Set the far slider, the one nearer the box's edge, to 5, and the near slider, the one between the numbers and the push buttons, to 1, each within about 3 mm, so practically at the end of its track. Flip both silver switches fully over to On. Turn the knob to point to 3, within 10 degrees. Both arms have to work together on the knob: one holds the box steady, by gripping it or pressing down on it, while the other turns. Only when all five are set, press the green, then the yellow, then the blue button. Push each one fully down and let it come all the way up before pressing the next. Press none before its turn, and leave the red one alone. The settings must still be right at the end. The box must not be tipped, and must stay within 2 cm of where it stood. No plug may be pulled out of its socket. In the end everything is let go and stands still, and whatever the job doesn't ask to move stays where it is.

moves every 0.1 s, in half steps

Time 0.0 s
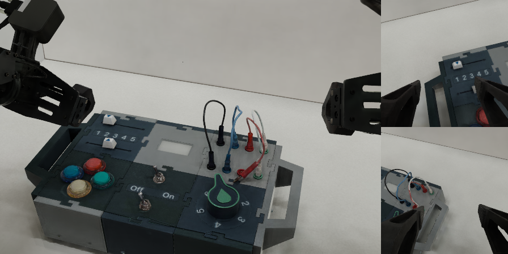C538 R548573357480557580598511516067 L458590390529562573588512455067

L527500494489502495460
L555500488479506491460
L578500477466506490460
L584502468460504491466
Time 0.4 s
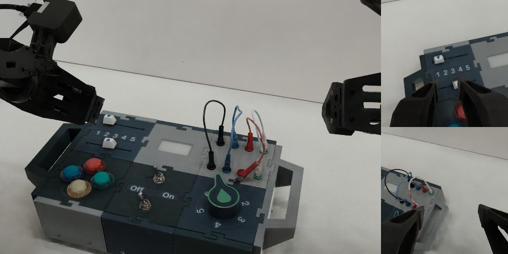C538 R548573357480557580598511516067 L466593386533572561588500453015

L579502459455502498478
L574504451454500504494
L563504447455492510500
L553504444458488516500
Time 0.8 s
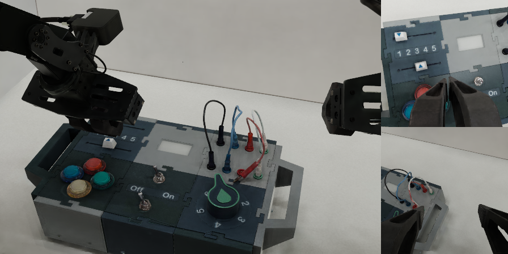C538 R548573357480557580598511516067 L476597375528588538590490458000

L539506448465486521500
L528506456471484522500
L519506465479482523500
L515504474485482522500
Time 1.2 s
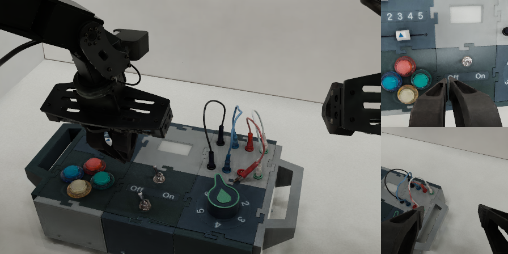C538 R548573357480557580598511516067 L480600366511597523595496470000

L508510485492490513500
L503514494497498506500
L502506502
L501500504
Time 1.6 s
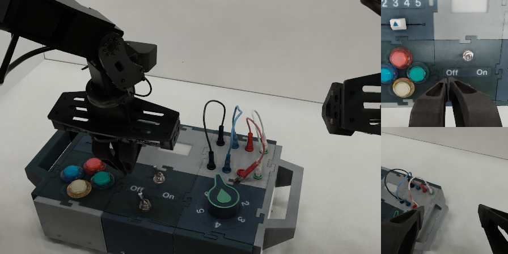C538 R548573357480557580598511516067 L480603364506598520596500471000

L501496504
L501496504
L501496504
L499498504
L501496504
L501494504
L500496502
L503494504
L501496504
L501494504
L501494504
L501496490504498497500
L501498476505498495500
L505520465506498497500
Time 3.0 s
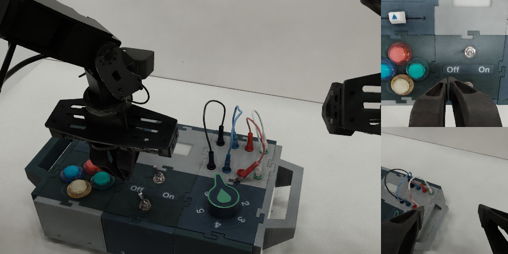C538 R548573357480557580598511516067 L479605362505598520596500473000

L511540462502500500500
L527528476502500498500
L537510487504500497500
L540498495
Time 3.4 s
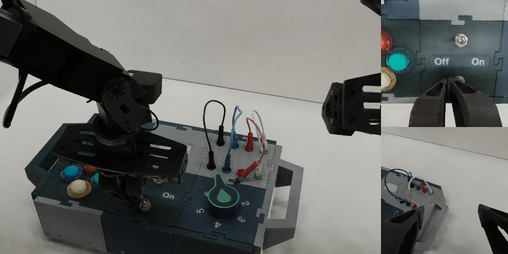C538 R548573357480557580598511516067 L483609357506598521596500473000

L542490498
L533490502
L525488505
L506484513503500494500
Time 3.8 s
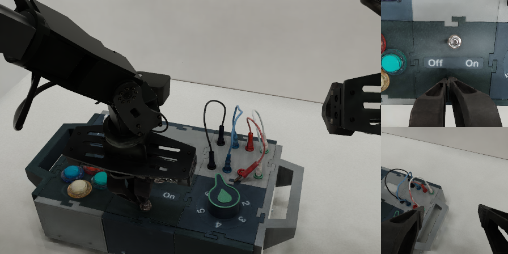C538 R548573357480557580598511516067 L485610357504598522596501474000

L487480522503500494500
L484484549503500495500
L484488571
L501492579
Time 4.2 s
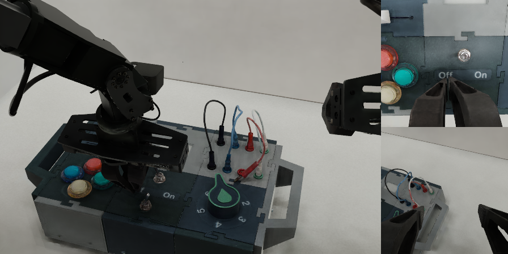C538 R548573357480557580598511516067 L482609364506597522596500472000

L516492574
L535490546
L543488520
L543488506
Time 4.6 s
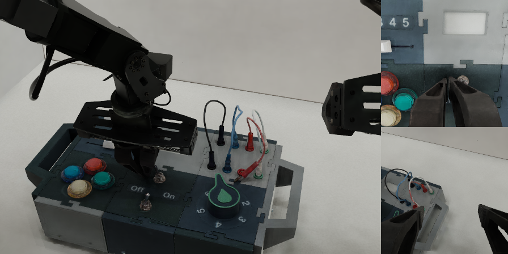C538 R548573357480557580598511516067 L486610370505598521596500474000

L544486500
L533486502
L521484505
L498480516
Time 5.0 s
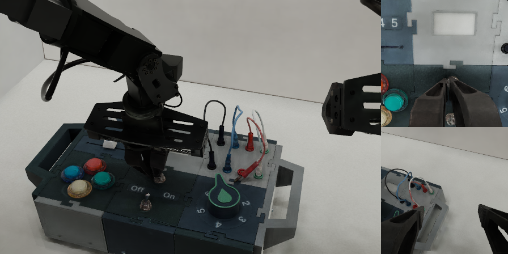C538 R548573357480557580598511516067 L488610370505598521596501474000

L479476525503500494500
L464484547503498495500
L452490565503496495500
L449496572504496497500
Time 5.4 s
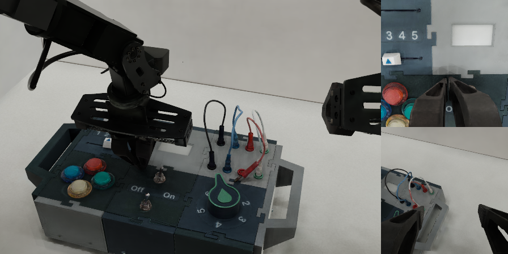C538 R548573357480557580598511516067 L482610376506598521596500473000

L454500573504496497500
L456498563504496497500
L454496551
L455488537
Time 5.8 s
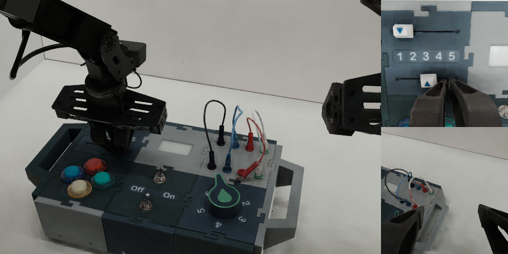C538 R548573357480557580598511516067 L474612384505598521596500473000

L455478528505498495500
L455478522506498497500
L450478521506498497500
L450480521506496497500
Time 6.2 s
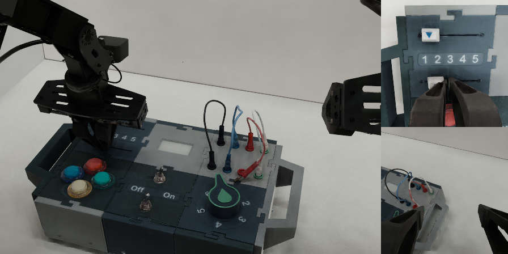C538 R548573357480557580598511516067 L468612386506598521596500472000

L452480521506496497500
L468480517504496497500
L480482513
L498486529
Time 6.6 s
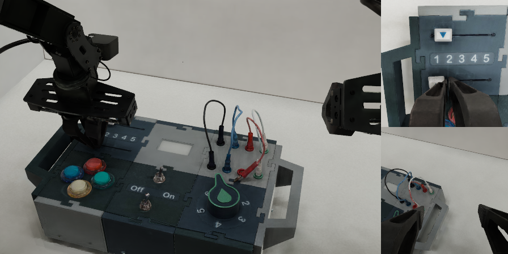C538 R548573357480557580598511516067 L465611387507597521596499472000

L518490546
L488488562
L452488565
L454486575
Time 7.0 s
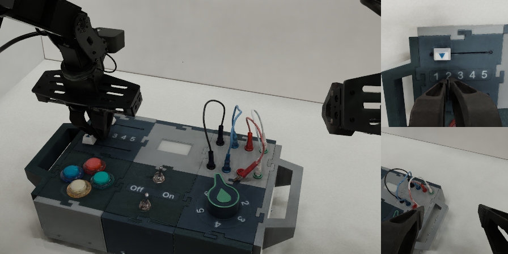C538 R548573357480557580598511516067 L465612394508598521596499471000

L460488588504492501500
R479498507494494503500 L503486562504494499500
R459496514487488506500 L546484526
R440498516479484507500 L563484503
